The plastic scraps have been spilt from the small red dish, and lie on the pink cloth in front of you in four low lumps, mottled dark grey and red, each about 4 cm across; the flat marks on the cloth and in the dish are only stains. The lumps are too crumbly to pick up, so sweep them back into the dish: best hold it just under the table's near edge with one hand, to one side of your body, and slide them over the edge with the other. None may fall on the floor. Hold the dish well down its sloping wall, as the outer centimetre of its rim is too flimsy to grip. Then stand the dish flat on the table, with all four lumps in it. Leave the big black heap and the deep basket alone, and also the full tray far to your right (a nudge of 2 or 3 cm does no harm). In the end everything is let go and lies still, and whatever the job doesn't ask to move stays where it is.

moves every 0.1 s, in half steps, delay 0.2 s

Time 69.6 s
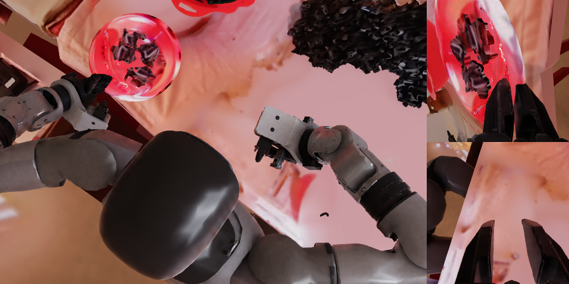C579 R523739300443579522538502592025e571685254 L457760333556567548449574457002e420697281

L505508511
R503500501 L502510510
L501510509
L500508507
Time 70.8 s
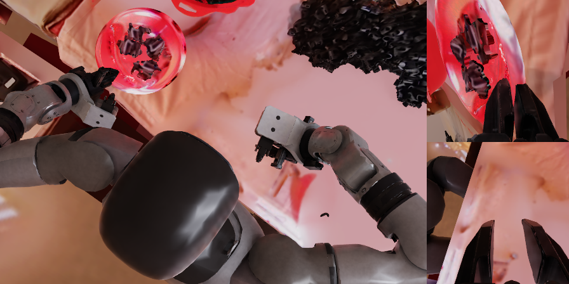C579 R524739300443579523538501592025e571684254 L459763337556567549450574456002e421702284

L501508504
R501500497 L501508504
L499510506
L498508504
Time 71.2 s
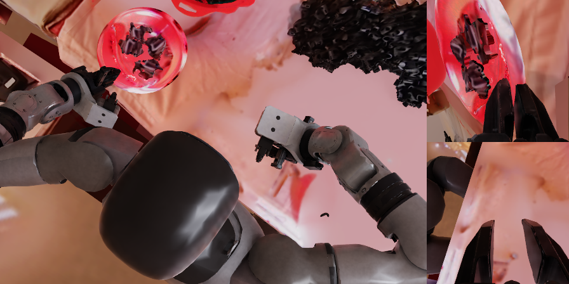C579 R524739300443579523538501592025e571684254 L460764337556567549450574455002e421703285

L497504502
hold
hold
hold
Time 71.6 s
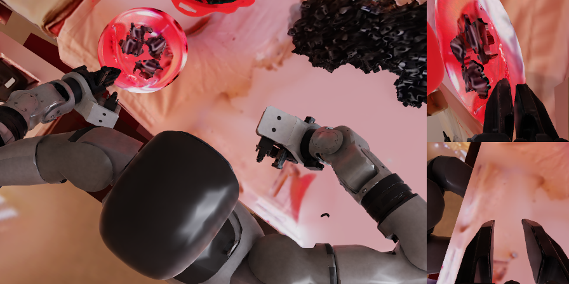C579 R524739300443579523539501592025e571684254 L460765338556567549450574455002e421704285

hold
L498500501501500502519
L499500503501500502519
L501500502501500502512
L499504498
L498504497
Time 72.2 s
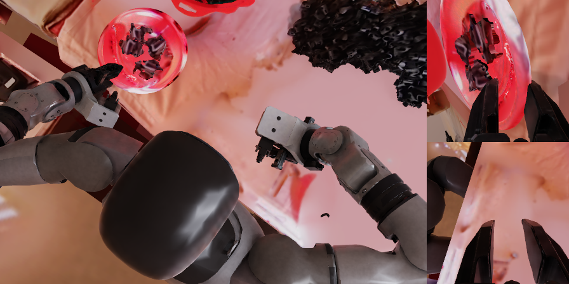C579 R524739300443579523538501592025e571684254 L460765338556566550450575456019e421704285

L498504497
L492496491
L485486486
L481478484
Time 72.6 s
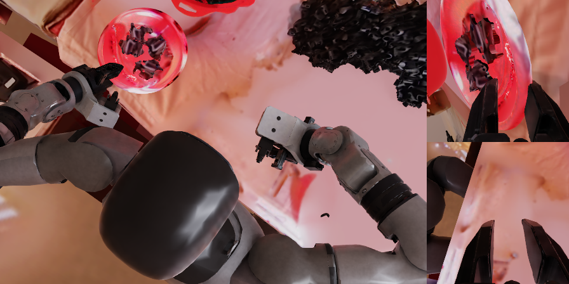C579 R524739300443579523538501592025e571684254 L460765338556566550450575457019e421704285

L490474490
L495468496
L496466498
L497464495
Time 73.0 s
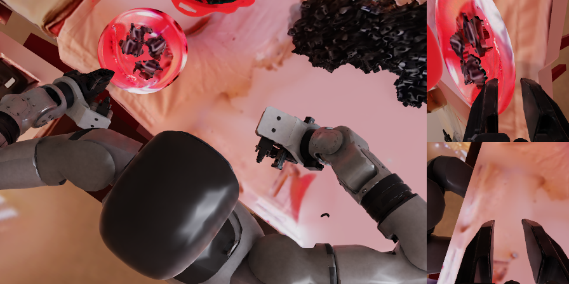C579 R524739300443579523538501592025e571684254 L456763335553569549447572455019e421699282

L500470500503500493500
L503468501503500493500
L501464502
L501460502
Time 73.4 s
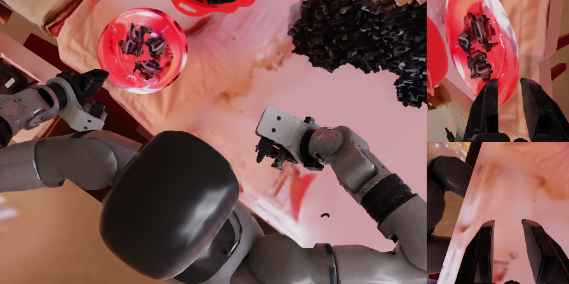C579 R524739300443579523538501592025e571684254 L454759333554569549447572455019e420695281

L502458503
L502458503
L501458502
L501462502
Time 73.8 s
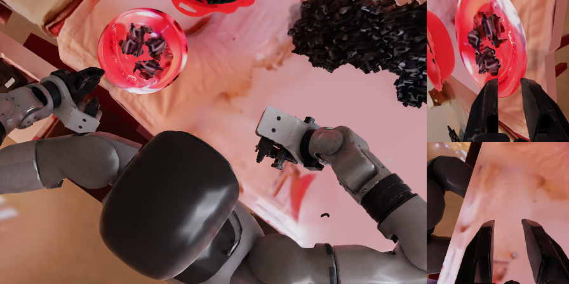C579 R524739300443579523538501592025e571684254 L453753332554569549448573455019e420690279

L504474502
L503484505
L502492503
L501494502
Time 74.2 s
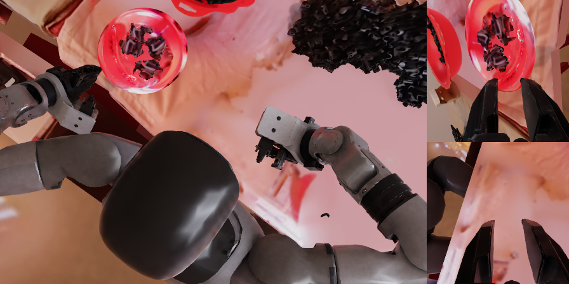C579 R524739300443579523538501592025e571684254 L453749332555568548448573456019e420687278

L501494502
L501494502
L501496502
L501498502
hold
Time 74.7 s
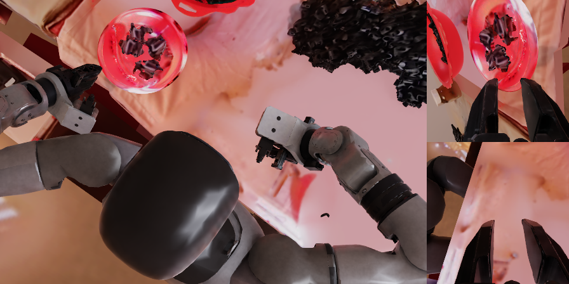C579 R524739300443579523538501592025e571684254 L454748332555568549449574456019e420687278

hold
hold
hold
hold
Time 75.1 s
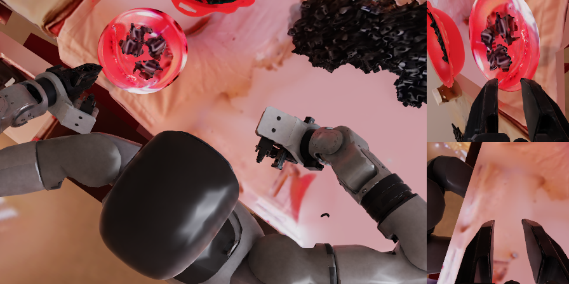C579 R524739300443579523538501592025e571684254 L454748332555567549449574456019e420687278

hold
hold
hold
hold
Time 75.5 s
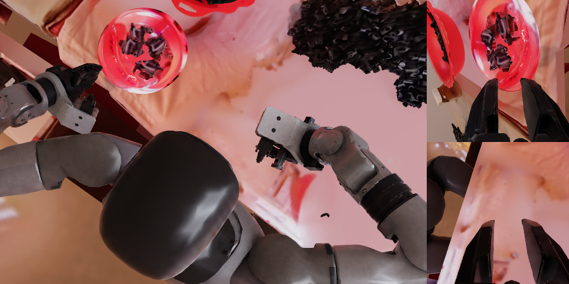C579 R524739300443579523538501592025e571684254 L454748332555567549449574456019e420687278

hold
hold
hold
hold
